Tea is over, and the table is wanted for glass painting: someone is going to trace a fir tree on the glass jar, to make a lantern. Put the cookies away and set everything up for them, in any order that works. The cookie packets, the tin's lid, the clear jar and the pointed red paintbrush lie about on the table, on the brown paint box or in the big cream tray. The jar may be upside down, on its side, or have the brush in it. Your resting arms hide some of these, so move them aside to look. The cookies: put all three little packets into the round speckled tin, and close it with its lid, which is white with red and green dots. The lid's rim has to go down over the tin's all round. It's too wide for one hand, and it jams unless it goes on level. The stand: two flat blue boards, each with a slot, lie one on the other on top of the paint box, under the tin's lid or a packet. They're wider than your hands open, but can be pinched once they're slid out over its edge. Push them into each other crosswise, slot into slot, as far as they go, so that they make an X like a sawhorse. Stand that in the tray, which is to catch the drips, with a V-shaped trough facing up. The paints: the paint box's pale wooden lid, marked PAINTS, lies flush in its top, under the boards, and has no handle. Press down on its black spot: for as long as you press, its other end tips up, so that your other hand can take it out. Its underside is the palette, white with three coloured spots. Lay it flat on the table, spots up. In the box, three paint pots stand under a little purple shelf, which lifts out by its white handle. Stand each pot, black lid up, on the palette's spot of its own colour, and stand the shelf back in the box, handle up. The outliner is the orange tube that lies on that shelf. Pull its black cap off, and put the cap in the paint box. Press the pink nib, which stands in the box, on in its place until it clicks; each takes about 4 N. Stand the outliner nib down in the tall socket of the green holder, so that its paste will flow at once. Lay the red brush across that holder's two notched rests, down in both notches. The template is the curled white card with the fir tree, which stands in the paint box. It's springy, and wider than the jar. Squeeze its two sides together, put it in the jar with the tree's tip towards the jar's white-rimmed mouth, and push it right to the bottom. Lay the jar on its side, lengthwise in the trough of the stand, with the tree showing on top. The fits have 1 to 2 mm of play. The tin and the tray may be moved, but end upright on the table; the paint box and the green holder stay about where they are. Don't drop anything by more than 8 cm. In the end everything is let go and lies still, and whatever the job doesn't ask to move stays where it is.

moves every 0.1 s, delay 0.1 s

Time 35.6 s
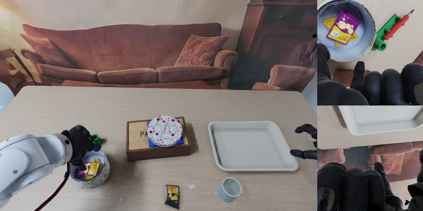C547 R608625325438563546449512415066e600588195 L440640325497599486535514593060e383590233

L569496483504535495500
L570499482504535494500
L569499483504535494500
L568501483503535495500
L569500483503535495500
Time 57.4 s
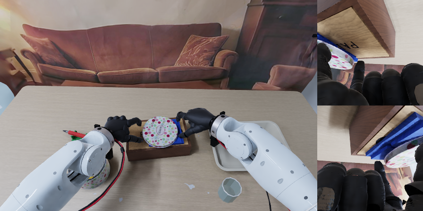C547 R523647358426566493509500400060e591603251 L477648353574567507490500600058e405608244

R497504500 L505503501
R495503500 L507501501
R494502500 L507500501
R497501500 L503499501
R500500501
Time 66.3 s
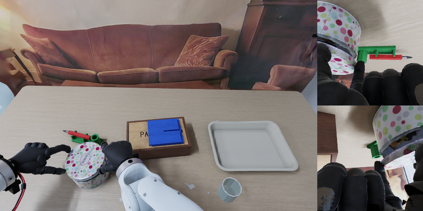C547 R454651326422562501500501400060e555617243 L414651326569573501498501600058e375575218

R496503495 L506496501
R496501494 L506496500
R496500495 L506496501
R496500495 L506496501
R496499495 L506496501
R495499495 L506496501
R495499495 L506496501
R496499495 L505496501
R496500495 L505496501
R495500495 L506496501
R495499495 L506496501
R495500494498498500500 L505497500
R495500494497498500500 L505497500500501499500
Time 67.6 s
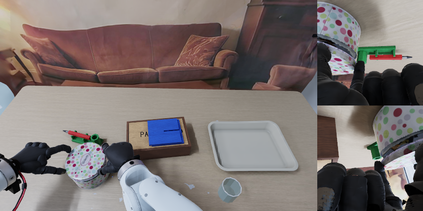C547 R454652326421561501500501400060e555617242 L414651326568573501498501600058e375575218

R495502495 L505500500
R494503495 L505502501
R494506495 L505504501
R494506495 L504504501
R495506494 L505504500
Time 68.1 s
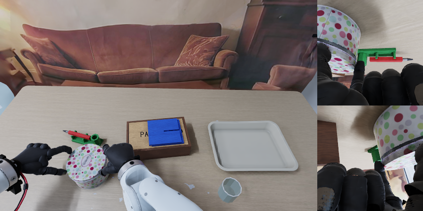C547 R455654326421562500500499400060e554617242 L414653326568574500498501600058e375576218

R495506494 L505504501
R495504494 L505502501
R494501494 L504499501
R494501494 L504498500
R495501494 L504498500
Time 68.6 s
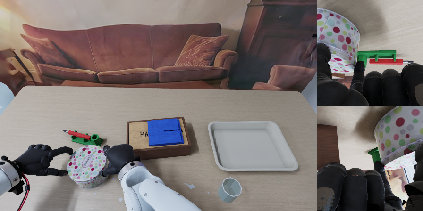C547 R455656326421562500500500400060e554617242 L414655326568573500498501600058e376578219

R495501494 L504498500
R496501493 L504498500
R496501493 L504498500
R495501494 L504498500
R495501494 L504498500
R495501494 L504498500
R495501494 L504498500
R495501494 L504498500
R495501494 L504498500
R495501494 L504498500
R499481494 L496497500
R503462494 L488495500
R506449498501497501500 L495476505494506484470
R511449504502497500500 L506458509487511470470
R517466514506482493500 L509450517487508464488
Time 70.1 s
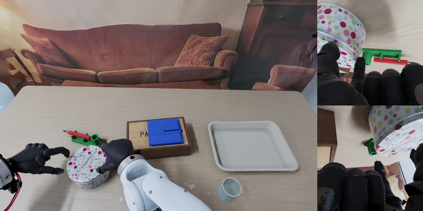C547 R456643324421562496503498400060e558616245 L414649325580560490506508599036e376578221

R520482523509468487500 L512455517487505463500
R530495535510465481500 L519469514486496464500
R531498538509466479500 L522477514484488467500
R539500544508468475500 L528488506478481473500
R546501548508471472500 L531492502474477479500
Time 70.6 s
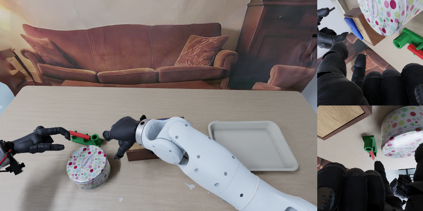C547 R466637335453582467558501418060e569605267 L423630333600497491510528595028e378583231

R553501552507481472500 L535493498471477485500
R556501553507490472500 L538493497469477489500
R557502550506501476500 L545494496468479492500
R558502548506509479500 L550496494466480494500
R560503544506516483500 L559498494467481494500
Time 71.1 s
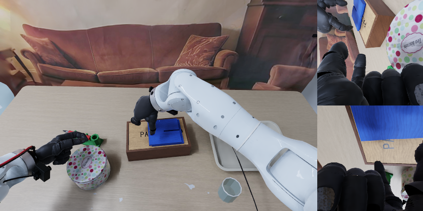C547 R493638359502596471569477431060e569588286 L439630334589485543482576562028e378581222

R561503543507519485500 L568498495469481494500
R537502524504512491500 L576503494478482490500
R513501507501504497500 L578507494487481487500e572561506
L575521490490478484500e569542497
L568531489490475485500
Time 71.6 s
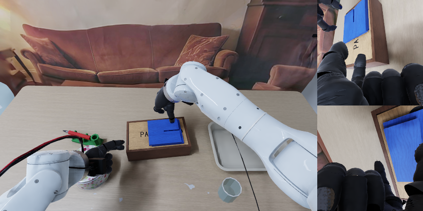C547 R511639371513596476550472418060e570584289 L471635332565498576482597517028e404608223

L565542487489472484500
L563546486489470483500
L539531489493483490500
L516512493497496497500
L498501500
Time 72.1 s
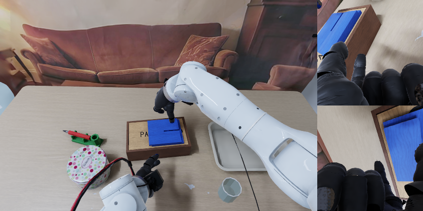C547 R511639371513596476550473418060e570584288 L497650327529500596501600500028e435617217

hold
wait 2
R502509499
R504518498500501499500
R505519497
R503514497
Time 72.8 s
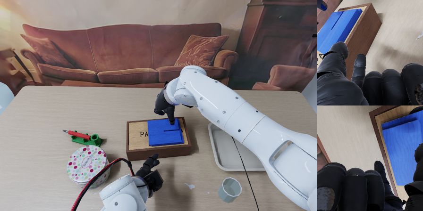C547 R512643371513596476550473418060e570585288 L496650327529500596501600500028e435617217

R501506490
R502503482
R502501478
R501500478
R502501478
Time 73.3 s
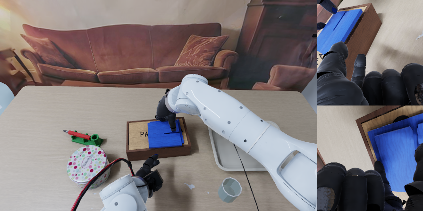C547 R513645365514596476549473417060e574588284 L496650327529500596501600500028e435617217

R502501478
R501501483
R500500489
R500490509
R501482526
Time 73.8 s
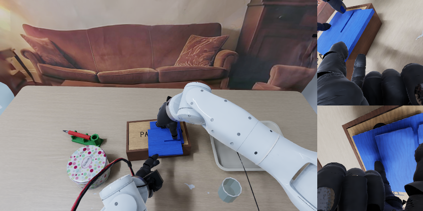C547 R513645357514596476550472418060e578590281 L496650327529499596501600500028e435617217

R502482530
R502489522
R502496514
R501496511
R501496510
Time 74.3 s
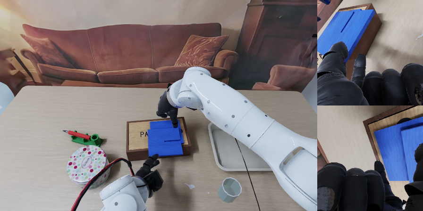C547 R514640367514596476549472418060e574586286 L496650327529499596501600500028e435617217

R500497509
R500497509
R501497509
R501497508
R501497505
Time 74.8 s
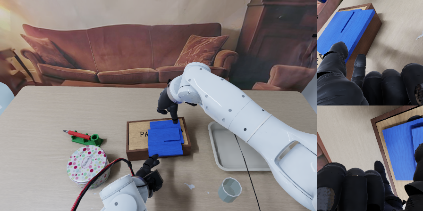C547 R514639371514596476549472418060e572584287 L496650327529499596501600500028e435617217

R500498502
hold
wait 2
L496503512499502500500
L493506522499504501500
L495503527
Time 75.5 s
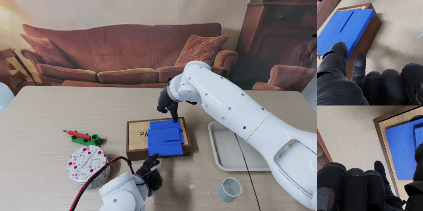C547 R514638372514596476549472418060e571584288 L495651331531501595501600499028e435618219

L501501523
L504500513500500499471
L501500505500500500471
L501501500500500500495
hold
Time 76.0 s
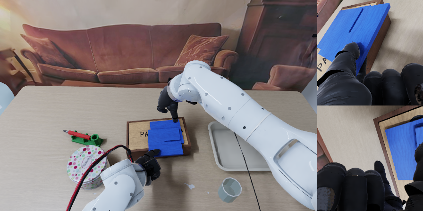C547 R514638372514596476549472418060e571584288 L495652337532500595500600500005e436618225

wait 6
L493495496
L486490493
L480486493
L479485494501500501499
L469476503505506507499
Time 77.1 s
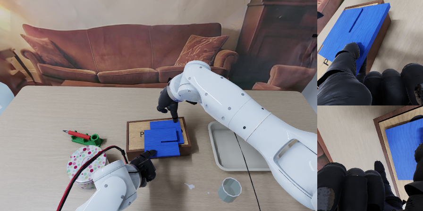C547 R514638372514596476549472418060e571584288 L491648334532500595500600500005e432617223

L458468512508511512499
L451461520511510514499
L453459521513510514499
L457458518518508512499
L456457517523505511499
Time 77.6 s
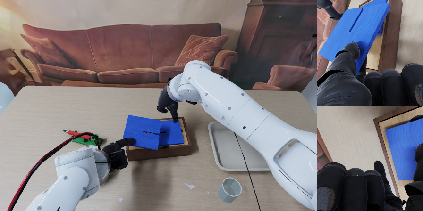C547 R514638372514596476549472418060e571584288 L472633340549494587481597518005e415613225

L465463509527504508499
L472467504529504505499
L481475497529505503499
L484479496530505503499
L488484494529507503499
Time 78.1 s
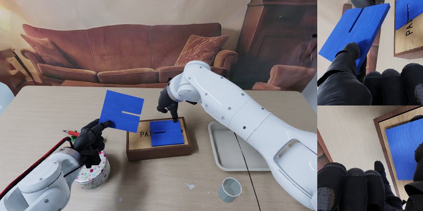C547 R514638372514596476549472418060e571584288 L457612344558453567476568569005e395602220

L490486494528509502499
L490486494528510502499
L491487495528509503499
L494492498517505502499
L496499501504501501499
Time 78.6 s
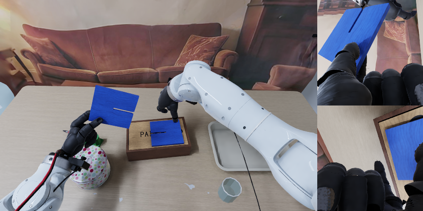C547 R514638372514596476549472418060e571584288 L454605341567433531487531594005e393600220

hold
hold
hold
hold
hold
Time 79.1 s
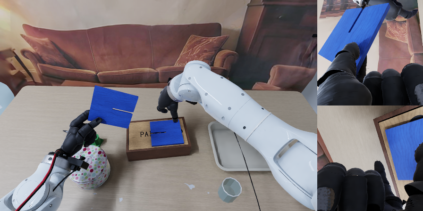C547 R514638372514596476549472418060e572583288 L453605341568433530488529595005e393600221

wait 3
Re506488505
Re510479509
R503500501
R503501501
hold
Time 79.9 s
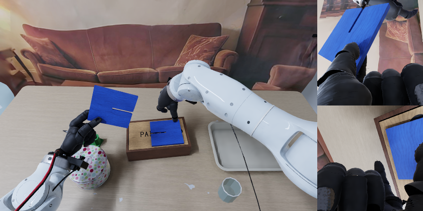C547 R514638372514596476549472418060e574579290 L453605341568433530487529595005e393600221

hold
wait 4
R500512499
R500524498
R501526495
R500520495
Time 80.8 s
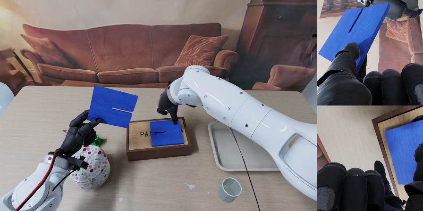C547 R515643372514596476549473417060e574580289 L453605341568433530487529595005e393600221

R500509489
R501504480
R501501476
R500501475
R500502475
